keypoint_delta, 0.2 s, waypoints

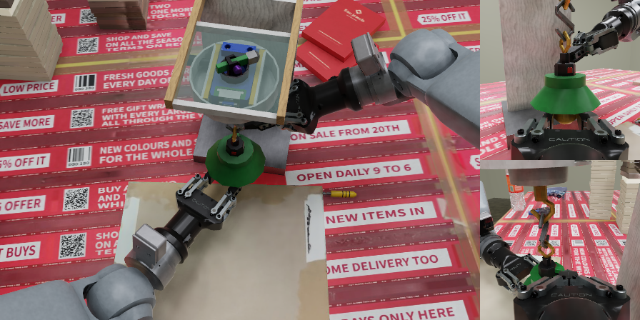R 7 713 489, -90 43 -8, -9 0 100, 0. L -9 788 454, 56 11 82, 83 2 -56, 36. Camera 840, 0 86 51, 100 0 0

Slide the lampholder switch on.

R497503499501500500501500500 L501499500487499509514500490
